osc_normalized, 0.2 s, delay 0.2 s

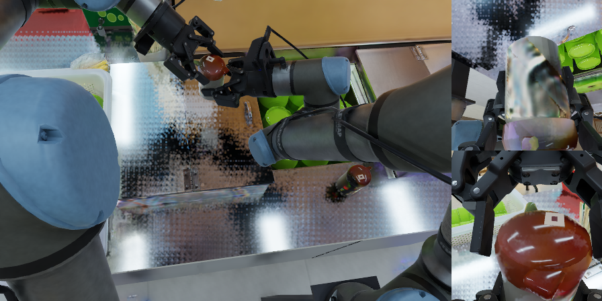R 568 -43 248, 38 81 -44, 90 -43 0, 63. L 563 -51 299, -37 -71 -60, 87 -49 4, 80. Camera 91 22 855, 42 -12 -90, -13 -99 7

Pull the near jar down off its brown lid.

[0.000, 0.000, 0.000, 0.000, 0.000, 0.000, 0.50, 0.001, -0.003, 0.005, -0.196, 0.113, 0.015, -0.81]
